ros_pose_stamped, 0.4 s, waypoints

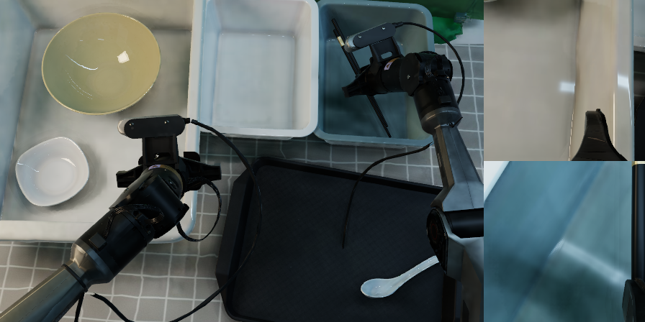R 588 -151 59, 43 26 -87, 50 -86 -1, 10. L 330 162 206, 57 4 -82, 14 -99 5, 33. Camera 14 36 1015, 37 3 -93, 8 -100 0
right_pose: {position: {x: 0.5884, y: -0.1509, z: 0.0585}, orientation: {x: -0.933, y: -0.251, z: -0.249, w: 0.070}}
right_gripper: {position: 0.0099}
left_pose: {position: {x: 0.3297, y: 0.1620, z: 0.2056}, orientation: {x: 0.951, y: 0.074, z: 0.299, w: 0.001}}
left_gripper: {position: 0.0329}

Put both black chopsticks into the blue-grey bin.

right_pose: {position: {x: 0.5896, y: -0.1523, z: 0.0402}, orientation: {x: -0.941, y: -0.243, z: -0.227, w: 0.063}}
right_gripper: {position: 0.0000}
left_pose: {position: {x: 0.3295, y: 0.1617, z: 0.2056}, orientation: {x: 0.951, y: 0.073, z: 0.299, w: 0.001}}
left_gripper: {position: 0.0344}
